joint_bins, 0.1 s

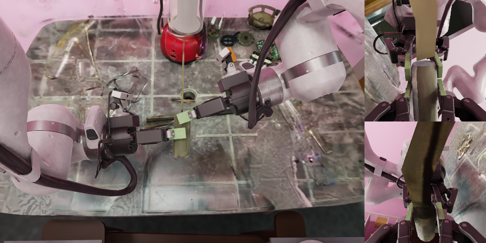R joints 22 13 -12 -144 82 93 -90, 326 -11 191, -29 94 -15, 43 -1 -90, 39. L joints -25 25 12 -155 -107 76 114, 294 -9 178, 3 -98 18, -41 15 90, 42. Camera 73 1 715, 42 -2 -91, -1 -100 1

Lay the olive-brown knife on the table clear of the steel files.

128 127 128 128 128 129 129 1 128 128 128 128 128 127 128 6
